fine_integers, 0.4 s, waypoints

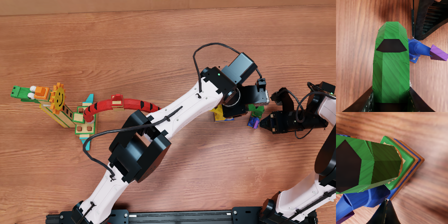R 286 -276 30, 16 58 -80, 21 -81 -55, 0. L 324 -197 92, 2 -50 -87, -100 -4 0, 28. Camera 19 24 908, 34 1 -94, -2 -100 -1
28551,-27610,3046,-25098,-1986,-2921,0,32402,-19682,9166,19707,-18900,5304,2820

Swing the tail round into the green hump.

29129,-25760,4342,-23910,-1090,-4645,0,32243,-19498,8378,19824,-18904,4971,0
